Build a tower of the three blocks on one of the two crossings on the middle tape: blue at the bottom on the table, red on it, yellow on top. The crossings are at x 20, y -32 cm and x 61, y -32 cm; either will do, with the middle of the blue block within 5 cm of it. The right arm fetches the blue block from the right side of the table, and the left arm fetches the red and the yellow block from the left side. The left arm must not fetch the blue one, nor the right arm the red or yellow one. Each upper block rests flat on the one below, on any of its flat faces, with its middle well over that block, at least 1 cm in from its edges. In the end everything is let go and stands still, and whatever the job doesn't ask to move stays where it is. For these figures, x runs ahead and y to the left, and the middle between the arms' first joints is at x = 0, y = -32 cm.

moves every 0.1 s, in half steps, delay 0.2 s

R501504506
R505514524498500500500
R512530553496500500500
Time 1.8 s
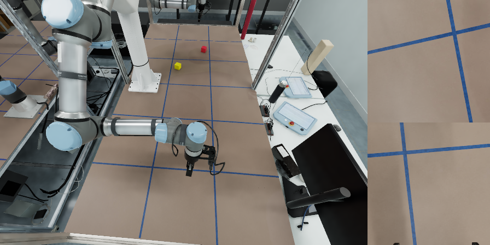C556 R510700317494600493483492402087 L547699741494598518474516405088

R516548587492500499500
R519564625492500499500
R515580661492500497500
R507592695493500495500
R495600722495500493500
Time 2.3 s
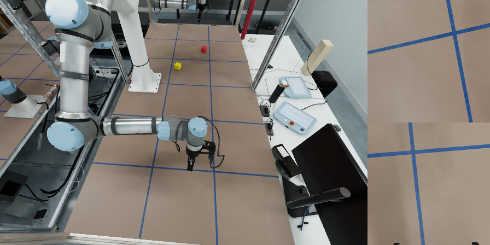C556 R512705326494599490483490402087 L547699741494598518474516405088

R477602744501502492500
R477578694501502492500
R462576700507502493500
R446570704509504493500
R429568716513504494500
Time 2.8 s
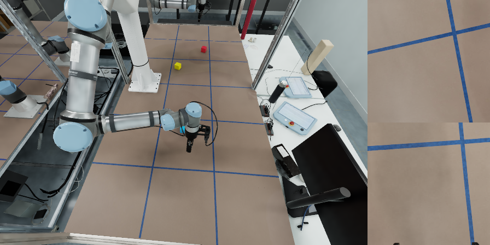C556 R511719357497599488482488402087 L547699741494598518474516405088

R417562717518506496500
R414550702518506498500
R420538671518506498500
R435526627514506500500
R456516584510504501500
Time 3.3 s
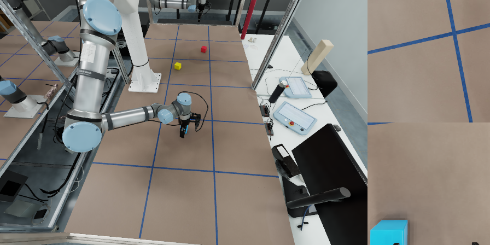C556 R501729388500600495479495402087 L547699741494598518474516405088

R473508548506502499500
R487504526
R493500513
R497500506
hold
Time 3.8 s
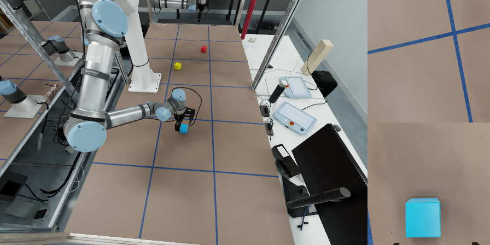C556 R495731401500600500477500403087 L547699741494598518474516405088

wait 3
R507506505
R513514510
R520520516
R526528517
R528532517
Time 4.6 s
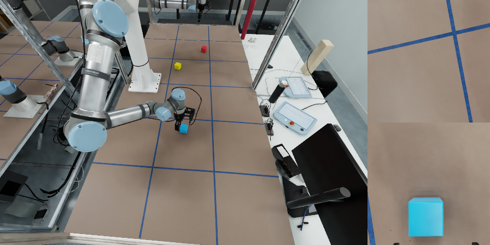C556 R495732402500600500478500403087 L547699741494598518474516405088

R528536515
R527538511
R525540507
R522542501
R522544499
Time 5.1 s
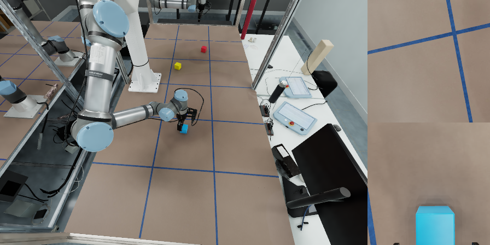C556 R499736404500600500478500403087 L547699741494598518474516405088

R520540498
R518538498
R514532496500498502460
R512526497500498502460
R508518499500498500460
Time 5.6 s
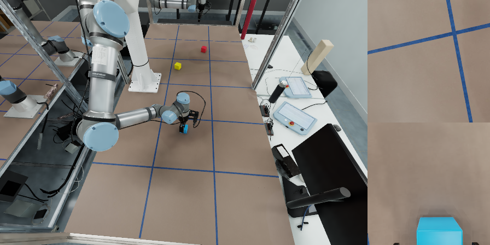C556 R502742404500600500478500403087 L547699741494598518474516405088

R506512499
R504506500500500500460
R502504500500500500460
R502502500500500500460
R502502500500500500460
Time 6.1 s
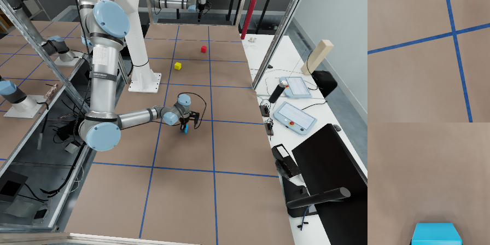C556 R503745404500600500478500402050 L547699741494598518474516405088

R502490500500500500460
R502480500
R502468500
R502460500
R502456498
R502454498
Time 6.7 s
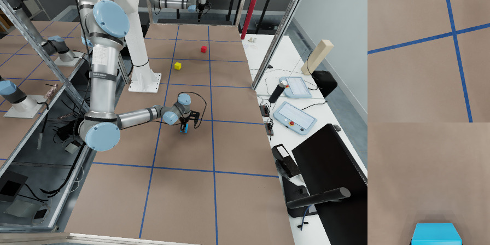C556 R503743404500600500479500402050 L547699741494598518474516405088

R500454498
R500454498
R500464498
R502476498
R502486498
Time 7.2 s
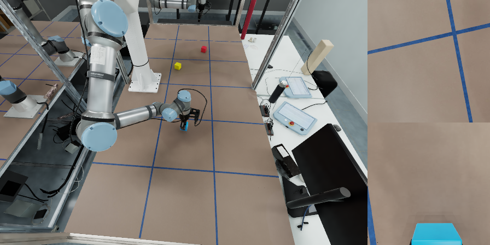C556 R503736404500600500479500402050 L547699741494598518474516405088

R502492498
R502496498
hold
hold
hold
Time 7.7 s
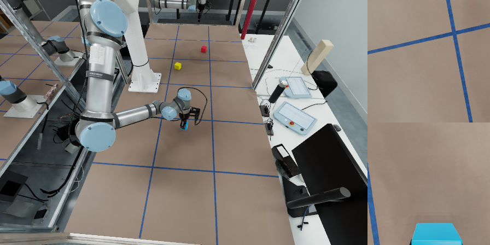C556 R503734404500600500479500402050 L547699741494598518474516405088

R509500511
R532504545
R566504595500496500490
R601502653
R628494706500492500490
R606492677500494500490
R611478706500492500490
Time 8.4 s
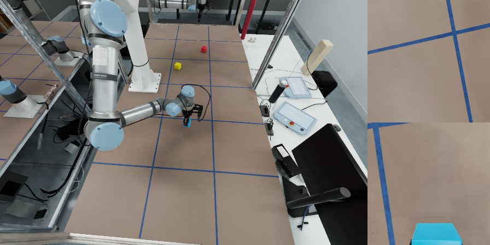C556 R510734413500600500479500402050 L547699741494598518474516405088

R607464723498492500490
R582468679498494500490
R579456690498494500490
R565452675500494502490
R552456649
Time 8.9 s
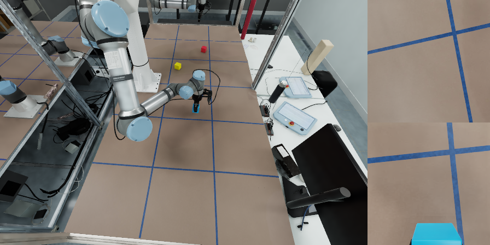C556 R526731440500600500482500402050 L547699741494598518474516405088

R535468609
R520480568
R509490537
R502498520
R499500510
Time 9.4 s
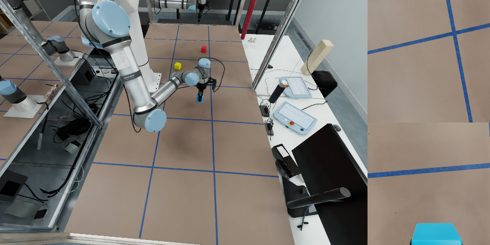C556 R534724462500600500485500401050 L547699741494598518474516405088

R498504502
R498504498
R498504498
R498504496
R498504496
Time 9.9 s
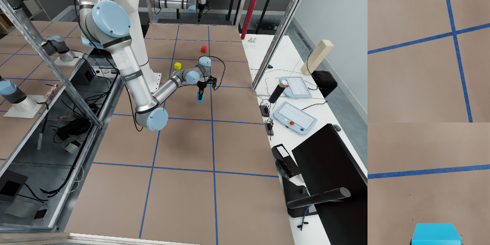C556 R535724465500600500485500401050 L547699741494598518474516405088

R498504496
R498506496
R498506496
R498504496
R498504496
R498504496
R498502496
R502506504
R519518526
R545532557500498500490
R572546598500496498490
R597558637500494498490
R611562672500494498490
R619560699500492500490
R617552718500492500490
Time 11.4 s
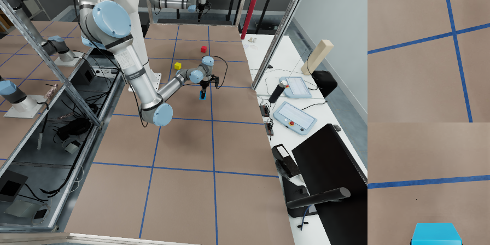C556 R541728472500600500486500401050 L547699741494598518474516405088

R607540723500492500490
R595528718500492500490
R577514700500494500490
R559506668
R539500626500496500490
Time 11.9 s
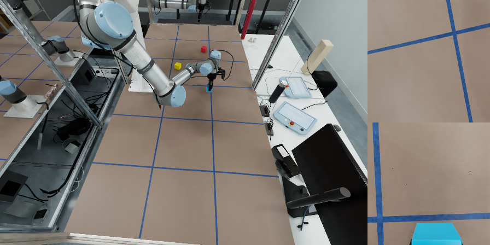C556 R560736506500600500490500400050 L547699741494598518474516405088

R524498584
R512500549
R505500526
R501502512
R501502506
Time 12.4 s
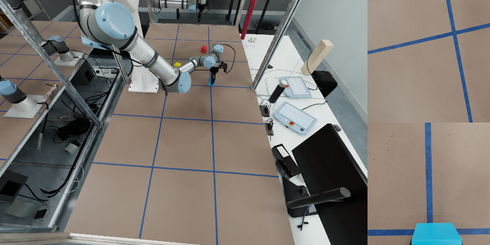C556 R566737523499600500492500400050 L547699741494598518474516405088

hold
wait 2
R500510502
R500518502
R500526500
R500530500
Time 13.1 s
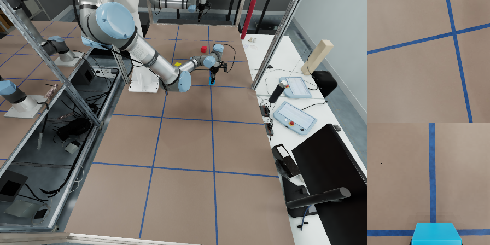C556 R566737525500600500492500400050 L547699741494598518474516405088

R500532500
R500532500
R500528500
R500524500
R500518500
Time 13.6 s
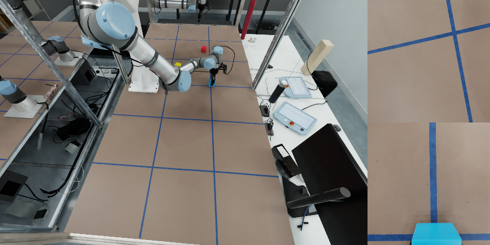C556 R566741525500600500492500400050 L547699741494598518474516405088

R498514500
R498508500500500500537
R498506500500500500537
R500504500500500500537
R500502500500500500537
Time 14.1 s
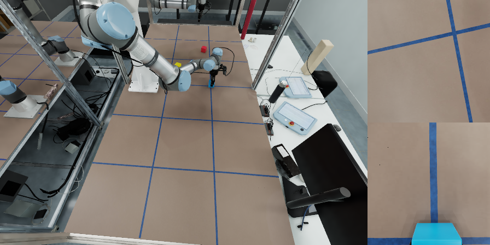C556 R566744525500600500492500400050 L547699741494598518474516405088

R500490500500500500531
R500478500500500500516
R500468500
R500458500
R502456496
